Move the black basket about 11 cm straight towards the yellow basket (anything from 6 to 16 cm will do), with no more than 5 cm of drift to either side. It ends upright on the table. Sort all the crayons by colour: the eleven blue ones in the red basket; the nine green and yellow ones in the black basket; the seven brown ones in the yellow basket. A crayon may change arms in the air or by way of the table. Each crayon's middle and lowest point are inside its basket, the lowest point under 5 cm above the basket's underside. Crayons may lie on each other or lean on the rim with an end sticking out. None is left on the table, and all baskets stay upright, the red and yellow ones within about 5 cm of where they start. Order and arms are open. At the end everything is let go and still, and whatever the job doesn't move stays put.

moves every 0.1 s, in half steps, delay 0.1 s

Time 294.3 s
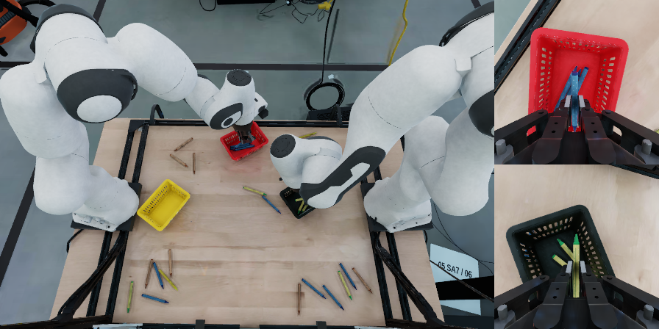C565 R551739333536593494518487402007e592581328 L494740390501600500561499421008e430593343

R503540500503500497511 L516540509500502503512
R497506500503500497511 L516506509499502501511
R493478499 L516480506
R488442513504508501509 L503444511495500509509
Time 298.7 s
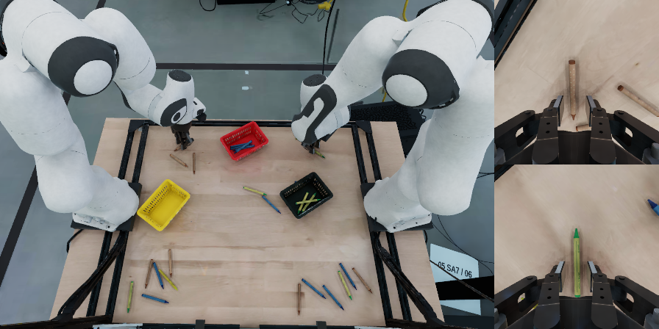C565 R564750388519597484434500425027e579589346 L432750392482597484564499424028e418588351

L503502506
hold
hold
hold
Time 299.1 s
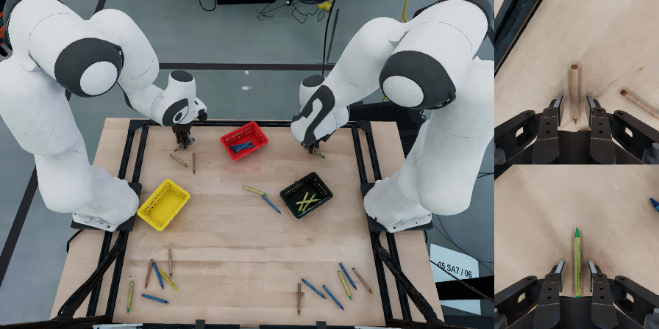C565 R564750388519597484434501425027e578589347 L433750393481597484564500423028e419589352

L498498496
L498498496
L498498496
L498498496
L498498496
L498498496
R499496499499500501473 L498498496500500500472
R500496500499500501473 L498496496500500500472
R501498499500500500476 L498498496500500500475
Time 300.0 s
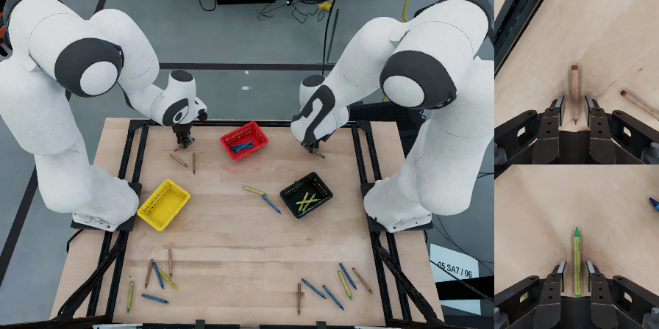C565 R563750388518597484434501425014e578589347 L433750393481597484564500423017e419589352

R503498497500500500487 L498498496500500500483
R500486497500500500493 L501484499500500500491
R497472500500500500493 L503472500500500500493
R488446475500490500493 L503446481500496503493
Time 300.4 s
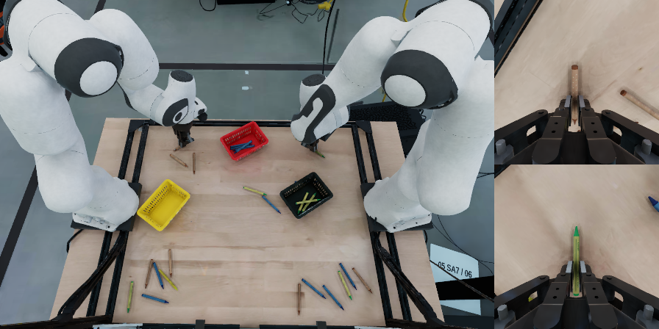C565 R563749388517597485434500425007e581588346 L433750393482597484564500424008e417588351

R479424449499478499493 L501422460499492507493
R474424419497472500493 L497418435500488511493
R470430399497470500493 L494422418500486511493
R477442395497470500493 L489434411502484513493
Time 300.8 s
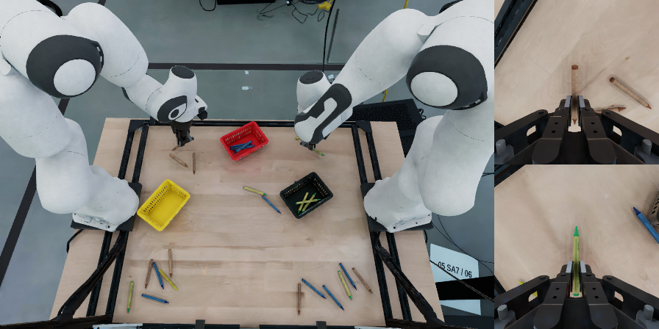C565 R558740382519597487444499417007e589583342 L433741387478596483567502426008e409584346

R483450397497468500493 L483440409502484513493
R484454402497466500493 L482444410502484515493
R483458406499466499493 L484446414503484514493
R480468403499464499493 L485454413505482515493
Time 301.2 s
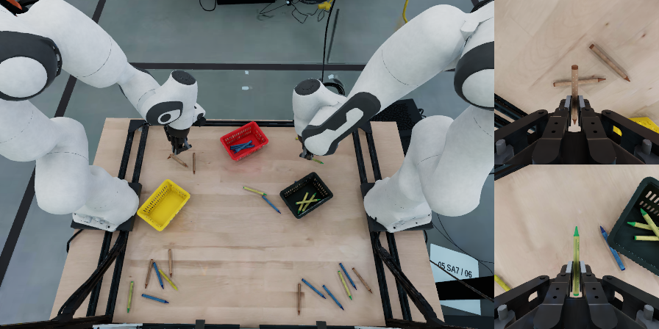C565 R553733366520597488462497408007e601579338 L431733372472594480572507431008e395580340

R479478402500464497493 L485462410506482517493
R482486405500464497493 L485468413506484517493
R482494405501464496493 L483476412508484518493
R483496406500464494493 L483482412508484518493
